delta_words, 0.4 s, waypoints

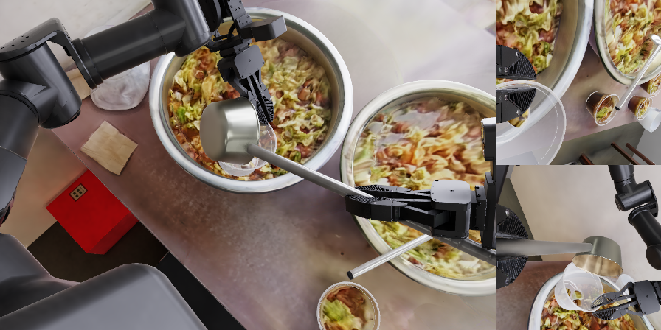R 173 556 104, -87 46 17, 47 69 55, 20. L 36 717 316, 38 63 -67, -61 -38 -70, 9. Camera 962, 0 96 28, 100 0 0

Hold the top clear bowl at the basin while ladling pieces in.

R right 24 up 21 near 41 tipnear 2 cw 6 tipleft 2 close 20 L left 5 up 7 near 2 tipaway 3 ccw 2 tipright 2 close 9
